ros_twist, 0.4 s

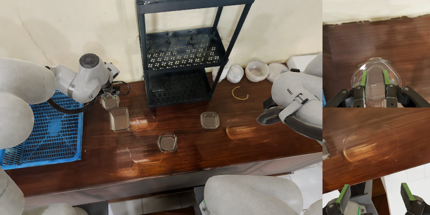R 273 -553 231, 0 0 -100, -28 -96 0, 91. L 557 133 56, 16 1 -99, -4 -100 -2, 32. Camera -15 -50 978, 45 -7 -89, -14 -99 0

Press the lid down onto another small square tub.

right_twist: {linear: {x: 0.000, y: 0.000, z: 0.000}, angular: {x: 0.00, y: 0.00, z: 0.00}}
right_gripper: {position: 0.091}
left_twist: {linear: {x: -0.001, y: -0.004, z: 0.000}, angular: {x: 0.00, y: 0.01, z: -0.64}}
left_gripper: {position: 0.032}
